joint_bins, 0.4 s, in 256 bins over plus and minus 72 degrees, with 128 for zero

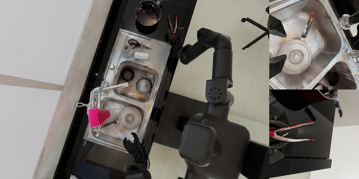R joints -50 -77 120 -99 -136 -64 -44, 248 -697 226, 20 -79 -58, -97 -26 1, 36. L joints 1 54 -16 -137 75 68 30, 335 162 286, 43 -31 -85, -58 -82 0, 46. Camera 374 -100 1532, 2 -5 -100, -95 -30 0

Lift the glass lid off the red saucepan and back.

128 128 128 128 128 128 128 97 128 129 128 128 128 127 128 124
